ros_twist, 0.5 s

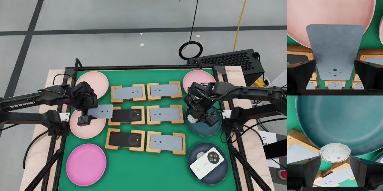R 26 -251 75, -25 31 -92, -78 -63 0, 52. L 57 256 102, -1 -43 -90, 100 2 -1, 73. Camera -274 -6 989, 42 1 -91, -1 -100 -2

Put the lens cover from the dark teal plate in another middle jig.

right_twist: {linear: {x: 0.067, y: 0.251, z: 0.036}, angular: {x: -0.05, y: -0.04, z: -0.60}}
right_gripper: {position: 0.011}
left_twist: {linear: {x: 0.000, y: 0.000, z: 0.000}, angular: {x: 0.00, y: 0.00, z: 0.00}}
left_gripper: {position: 0.033}
